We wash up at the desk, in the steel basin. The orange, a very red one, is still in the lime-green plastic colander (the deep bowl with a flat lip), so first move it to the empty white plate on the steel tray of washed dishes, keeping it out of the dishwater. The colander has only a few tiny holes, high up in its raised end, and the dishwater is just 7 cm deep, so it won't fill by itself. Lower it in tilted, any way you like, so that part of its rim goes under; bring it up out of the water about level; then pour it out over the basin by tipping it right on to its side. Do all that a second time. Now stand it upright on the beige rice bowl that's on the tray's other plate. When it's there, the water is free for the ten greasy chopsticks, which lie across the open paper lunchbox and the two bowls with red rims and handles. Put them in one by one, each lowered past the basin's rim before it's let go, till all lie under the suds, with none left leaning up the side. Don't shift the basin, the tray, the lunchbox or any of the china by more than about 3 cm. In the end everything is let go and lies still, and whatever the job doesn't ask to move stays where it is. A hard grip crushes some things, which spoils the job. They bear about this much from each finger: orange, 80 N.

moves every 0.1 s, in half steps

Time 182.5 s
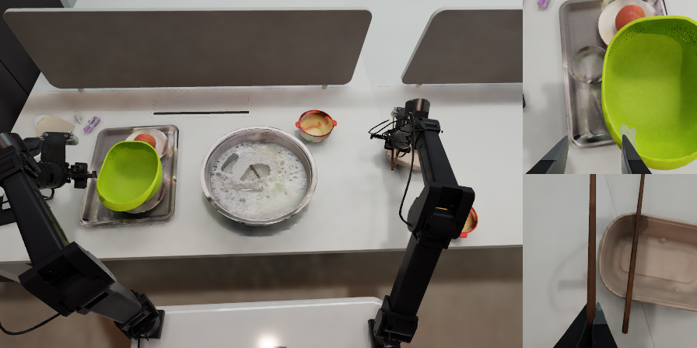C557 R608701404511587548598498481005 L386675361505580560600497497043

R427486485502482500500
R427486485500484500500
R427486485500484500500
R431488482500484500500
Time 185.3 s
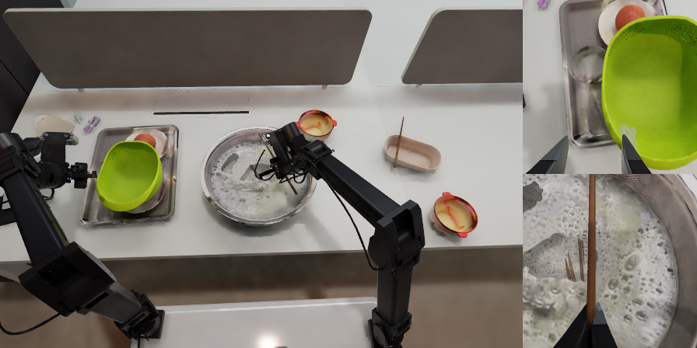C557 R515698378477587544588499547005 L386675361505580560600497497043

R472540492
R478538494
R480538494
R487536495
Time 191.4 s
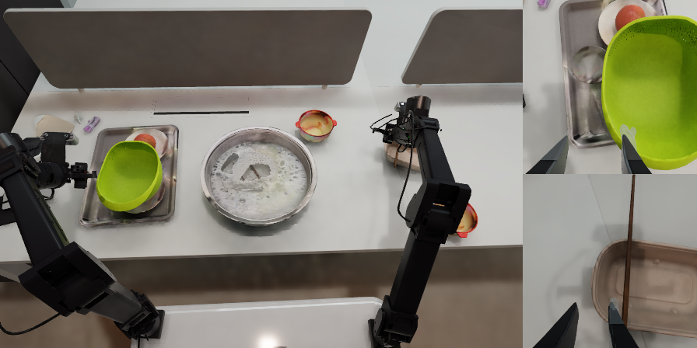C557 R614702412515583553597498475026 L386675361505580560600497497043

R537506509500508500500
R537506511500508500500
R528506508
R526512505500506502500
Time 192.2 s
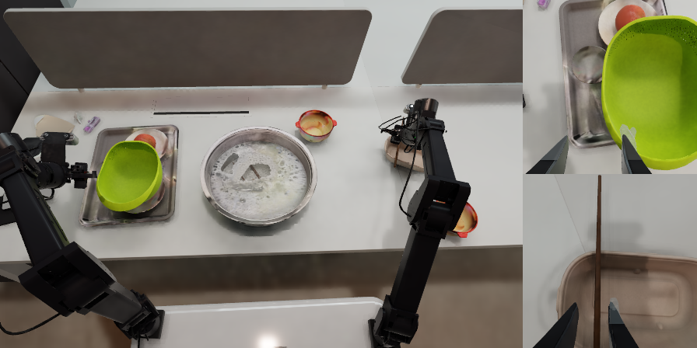C557 R624707414519584551595498468026 L386675361505580560600497497043

R504508509
R503506505
R503506505
R503508505
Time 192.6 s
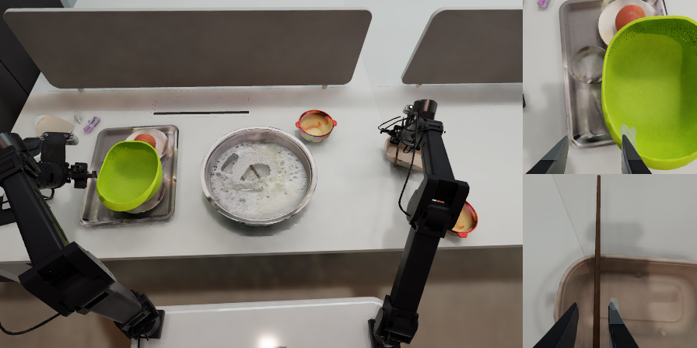C557 R624709416519583552595498468026 L386675361505580560600497497043

R503512504
R500508502
hold
hold
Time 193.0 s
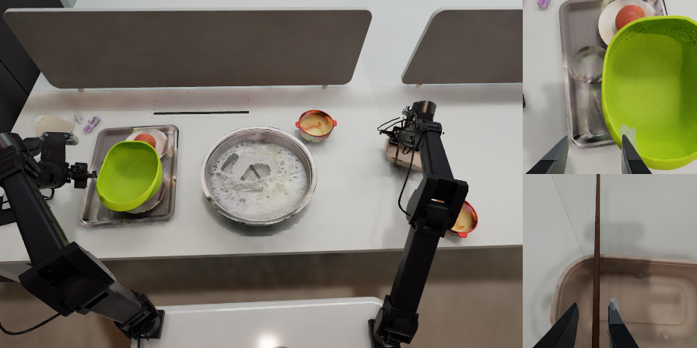C557 R624711416519583552595498468026 L386675361505580560600497497043

hold
R502524502502502500495
R502548502502502502495
R500542500500502502492
R498520502500500500492
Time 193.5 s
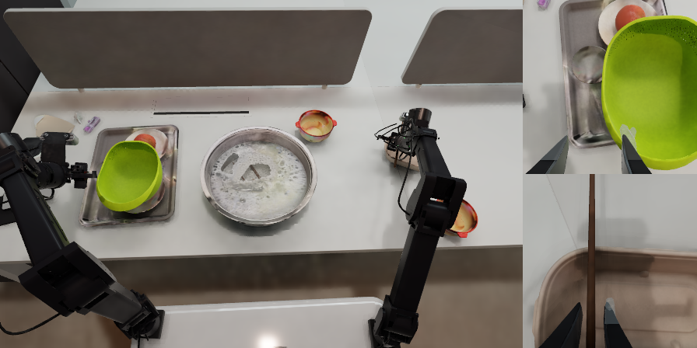C557 R624717416519584551594498467018 L386675361505580560600497497043

R501502504502500500492
R500500502502500500493
R500502500500500500494
R500500498500500500495
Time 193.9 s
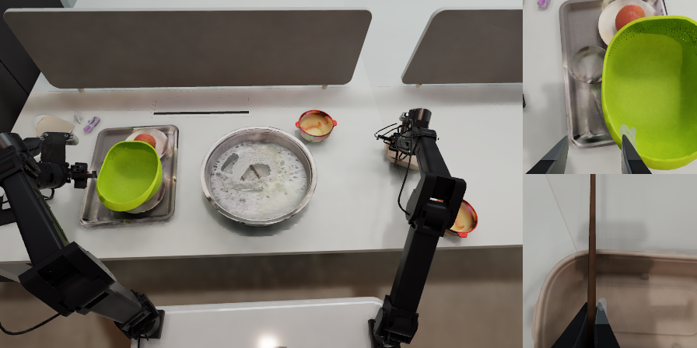C557 R624718416520583552594499467007 L386675361505580560600497497043

R500498498500500500495
R500498500500500500495
R491456496500498500495
R482414492
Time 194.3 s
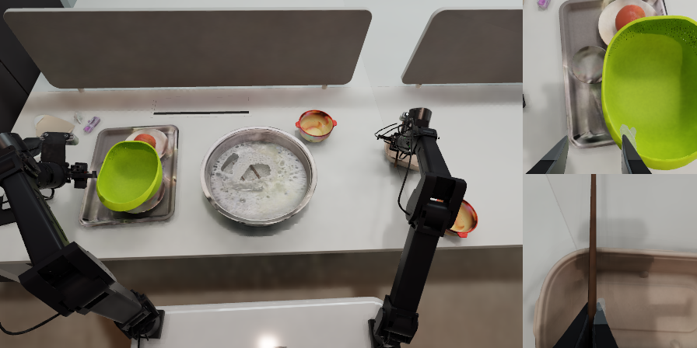C557 R624715415519584551594498467005 L386675361505580560600497497044

R463410487500492500506
R446428485502488500500
R430466478498484500500
R427484474498482500500
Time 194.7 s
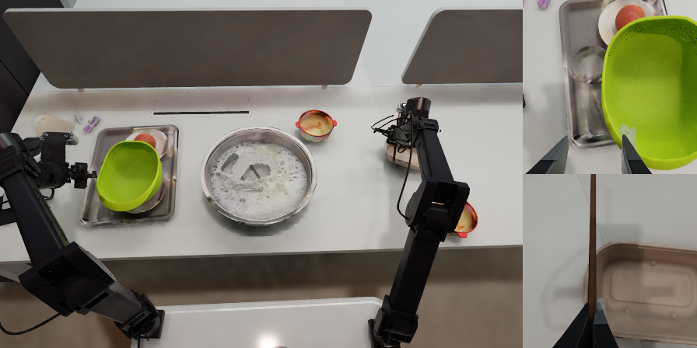C557 R614704412516584552596498472006 L386675361505580560600497497044

R428480478500482500500
R427474483504482499500
R427472483504482499500
R427474483504482499500
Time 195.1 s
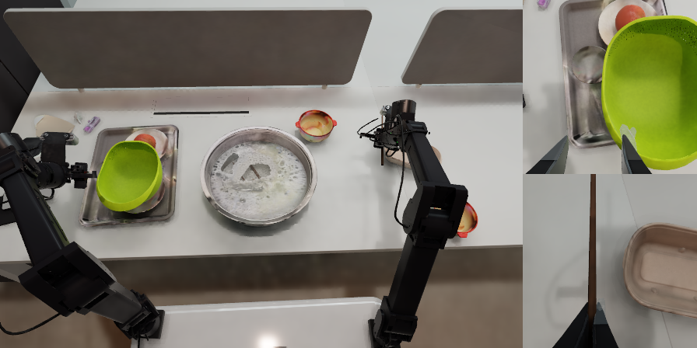C557 R603702408512584553598498481006 L386675361505580560600497497044

R429476482504482501500
R429476482502482502500
R429476482502482500500
R428478478502482500500
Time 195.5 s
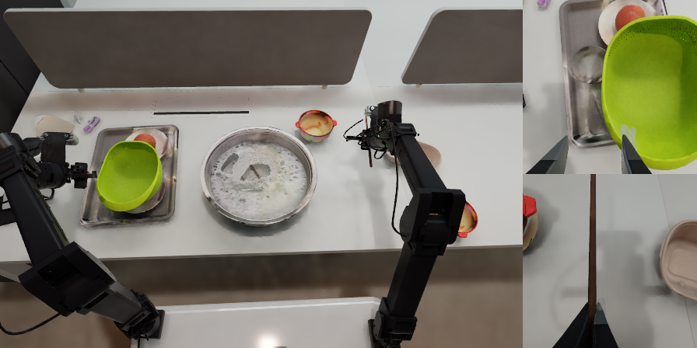C557 R589699405506584555600498491006 L386675361505580560600497497044

R428482476502482500500
R430480478502482500500
R428480478502482500500
R428480478502482500500
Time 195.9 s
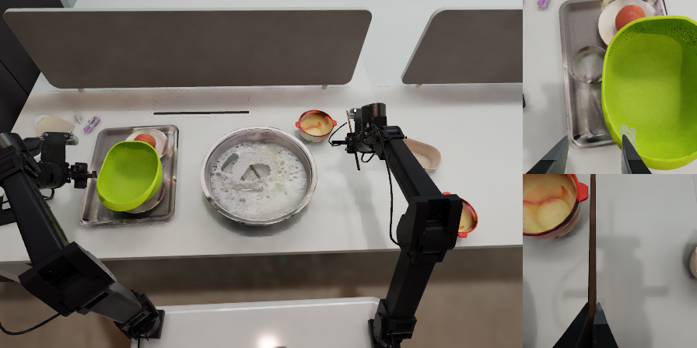C557 R574696400499583555600498504006 L386675361505580560600497497044

R428484476500484500500
R429486474500484500500
R431490472500484500500
R431490474500484500500
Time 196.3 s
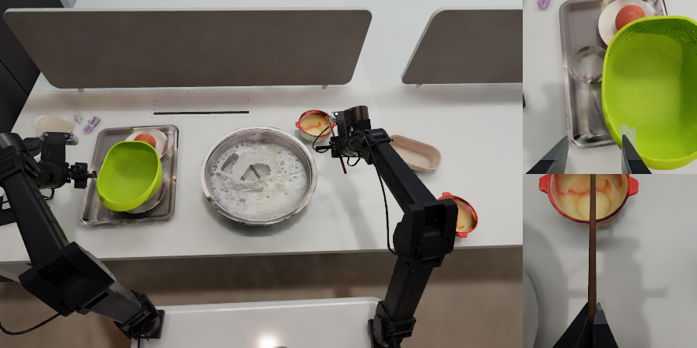C557 R560694395493583555599498515006 L386675361505580560600497497044

R431490474500484500500
R431492472500484500500
R433494471500484500500
R433494471500484500500
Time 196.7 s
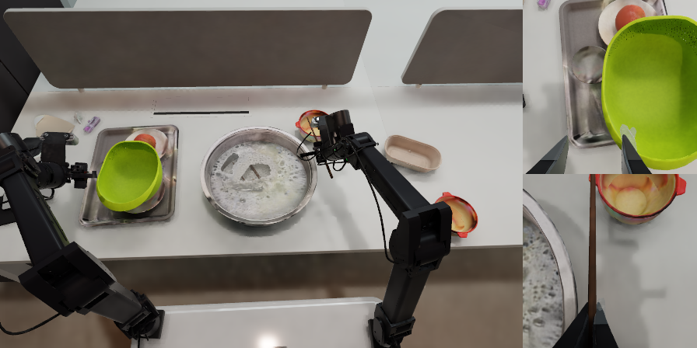C557 R547693390487583554597498525006 L386675361505580560600497497044

R433494471500484500500
R431496472500484500500
R433498471500484500500
R433498471500484500500
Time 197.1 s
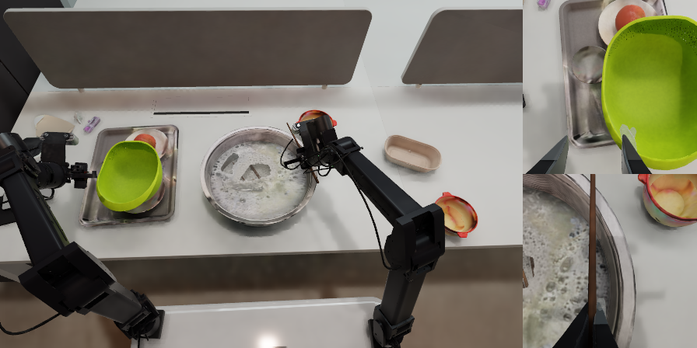C557 R534693385482584552593498536006 L386675361505580560600497497044

R433498471500484502500
R431502472502484502500
R433512473502486502500
R435522475500488500500
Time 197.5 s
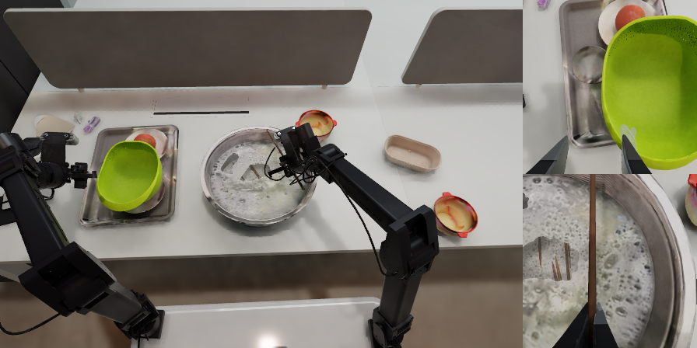C557 R521695379476583550589499545006 L386675361505580560600497497044

R444536479500492500500
R451548482
R471532490
R478528494
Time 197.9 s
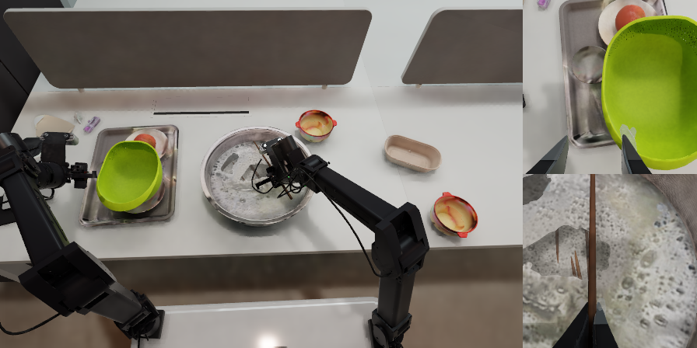C557 R514702375475584548588498548006 L386675361505580560600497497044

R479530496
R485528497
R483526495
R487520499
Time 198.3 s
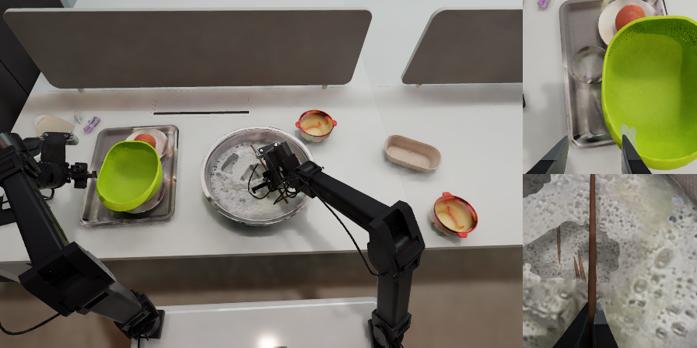C557 R511707374475583549588498547006 L386675361505580560600497497044

R487522497
R489520496
R489516498
R491516498
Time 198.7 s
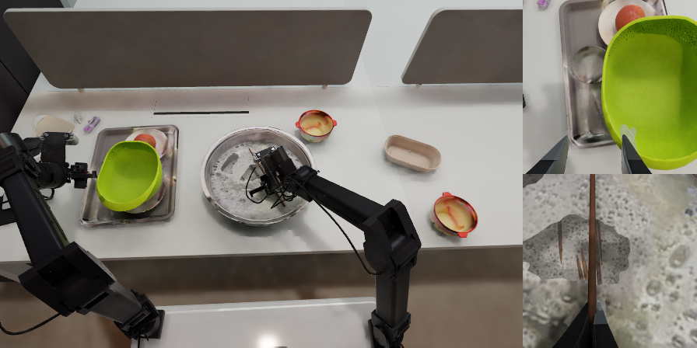C557 R509710374475583549588498547006 L386675361505580560600497497044

R493512497
R493512497
R494512499
R493514497
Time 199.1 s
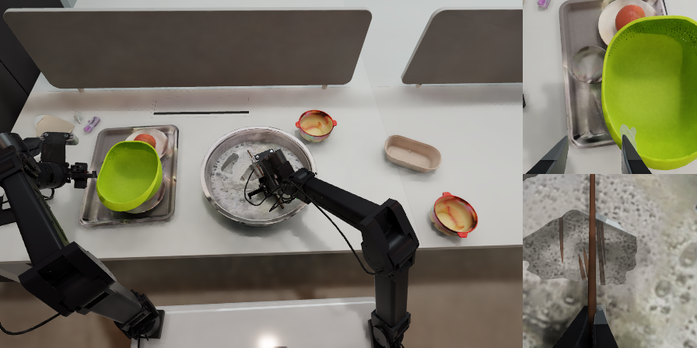C557 R508712373475583549588498547006 L386675361505580560600497497044

R496508499
R496504501
hold
hold
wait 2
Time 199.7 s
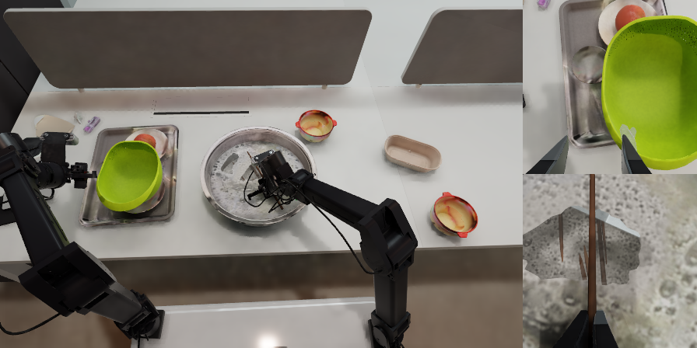C557 R508713373475583549588498547006 L386675361505580560600497497044

R498488500500498500521
R498474500500498500521
R506438491500498500514
R512406481
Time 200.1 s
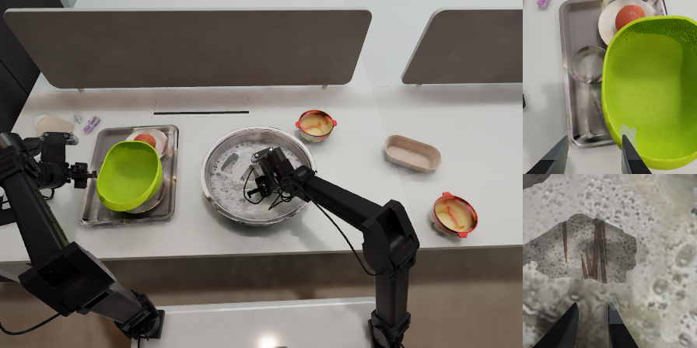C557 R508710373475584549588498547026 L386675361505580560600497497044

R517392474
R521406471
R525432464
R524444466
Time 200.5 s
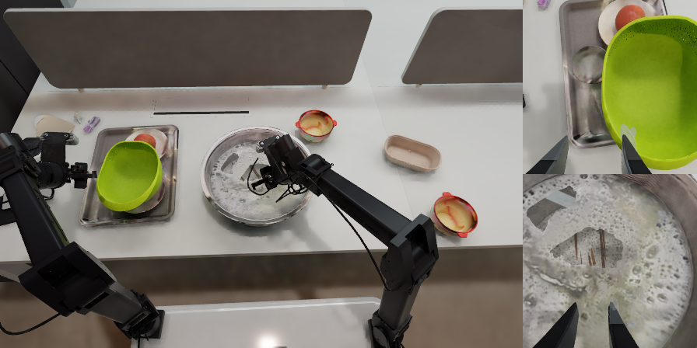C557 R512690368475583550588499547026 L386675361505580560600497497044

R524454466
R522460469
R520468469
R519476472
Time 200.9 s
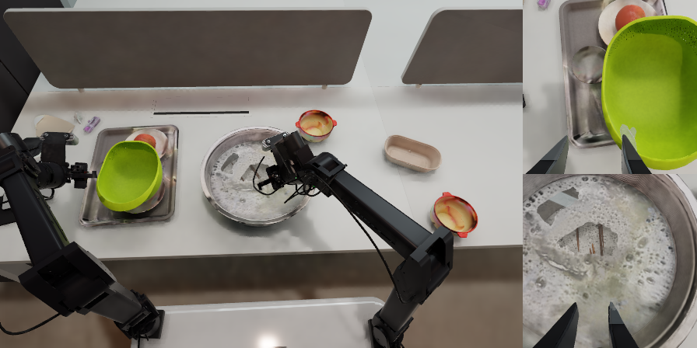C557 R515682364474583550588499547026 L386675361505580560600497497044

R517482474
R517486476
R514488479
R512490479
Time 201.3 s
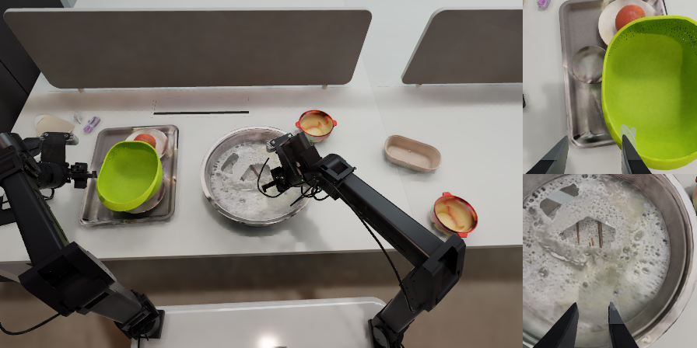C557 R518679360475583550588499547026 L386675361505580560600497497044

R507494486
R504498491
R503500493
R503500495
R503500495
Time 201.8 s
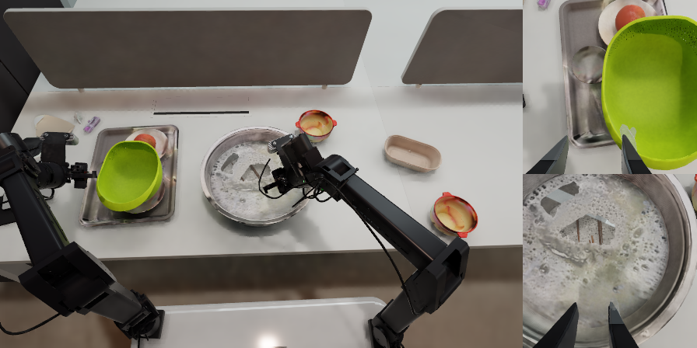C557 R518679359475583550588499547026 L386675361505580560600497497044

R501500496
hold
hold
hold
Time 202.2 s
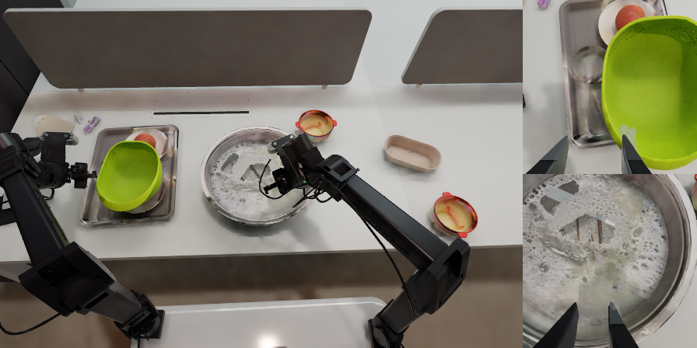C557 R518679359475583550588498547026 L386675361505580560600497497044

hold
hold
hold
hold
